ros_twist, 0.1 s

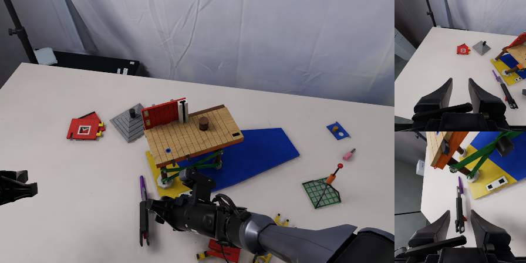R 247 67 77, 29 69 -67, 12 -72 -69, 43. L 211 346 216, 71 11 -70, 16 -99 0, 35. Camera -16 -55 734, 60 10 -79, 16 -99 0

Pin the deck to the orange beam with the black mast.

right_twist: {linear: {x: 0.009, y: 0.033, z: -0.032}, angular: {x: -0.01, y: 0.02, z: 0.04}}
right_gripper: {position: 0.044}
left_twist: {linear: {x: 0.000, y: 0.000, z: 0.000}, angular: {x: -0.01, y: 0.02, z: 0.00}}
left_gripper: {position: 0.035}
